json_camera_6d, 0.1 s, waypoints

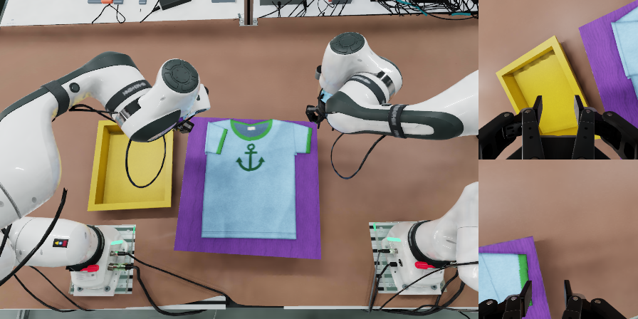R 282 -109 927, 16 36 92, 95 18 -24, 43. L -214 -106 853, -30 13 95, 85 48 20, 45. Camera 1043, -3 -32 -95
{"right": {"position": [0.282, -0.109, 0.927], "rotation": [0.252, -0.915, 0.315, 0.955, 0.181, -0.237], "gripper": 0.043}, "left": {"position": [-0.214, -0.106, 0.853], "rotation": [0.428, -0.868, 0.253, 0.853, 0.480, 0.205], "gripper": 0.045}}

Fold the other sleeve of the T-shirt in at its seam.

{"right": {"position": [0.236, -0.087, 0.949], "rotation": [0.235, -0.925, 0.298, 0.958, 0.168, -0.233], "gripper": 0.042}, "left": {"position": [-0.275, -0.111, 0.830], "rotation": [0.493, -0.833, 0.251, 0.853, 0.520, 0.052], "gripper": 0.045}}
